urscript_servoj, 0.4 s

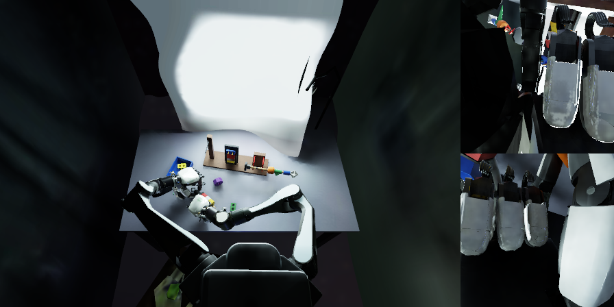R joints -29 -115 56 -96 -50 15, 242 199 30, -35 27 -90, -63 -77 2, 14, tips 43 96 71, 45 55 77, 22 79 11, 36 77 -2, 48 76 -19. L joints 69 -60 86 31 -64 19, 362 248 24, -40 -50 -77, 75 -66 3, 24, tips 19 -98 81, 21 -47 81, 16 -73 18, 32 -72 8, 49 -71 -4. Camera -127 50 1248, 51 3 -86, 6 -100 0
servoj([-0.5091, -2.0033, 0.9820, -1.6698, -0.8782, 0.2556]) # right
rq_move(218) # right
set_thumb([0.043, 0.096, 0.071]) # right
set_index([0.045, 0.055, 0.077]) # right
set_middle([0.022, 0.079, 0.011]) # right
set_ring([0.036, 0.077, -0.002]) # right
set_little([0.048, 0.076, -0.019]) # right
servoj([1.2087, -1.0557, 1.4968, 0.5431, -1.1183, 0.3350]) # left
rq_move(190) # left
set_thumb([0.019, -0.098, 0.081]) # left
set_index([0.021, -0.047, 0.081]) # left
set_middle([0.016, -0.073, 0.018]) # left
set_ring([0.032, -0.072, 0.008]) # left
set_little([0.049, -0.071, -0.004]) # left

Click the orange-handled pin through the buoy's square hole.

servoj([-0.5111, -2.0116, 0.9806, -1.6804, -0.9146, 0.2478]) # right
rq_move(255) # right
servoj([1.2059, -1.0486, 1.4920, 0.5491, -1.1125, 0.3380]) # left
rq_move(228) # left
